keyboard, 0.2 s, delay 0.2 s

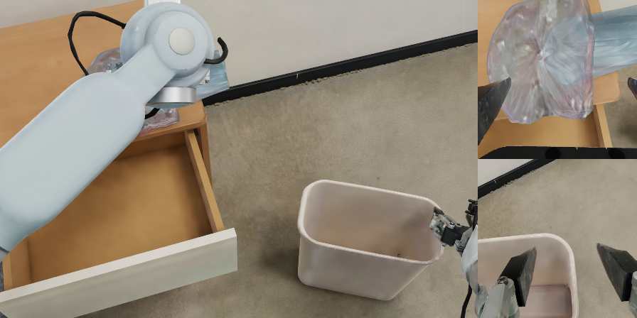R 382 873 433, 8 64 76, 97 11 -20, 59. L -128 651 558, -19 81 55, 98 14 14, 100. Camera 1135, 0 85 53, 100 0 0

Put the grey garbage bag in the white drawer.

L> a7 f24 w15
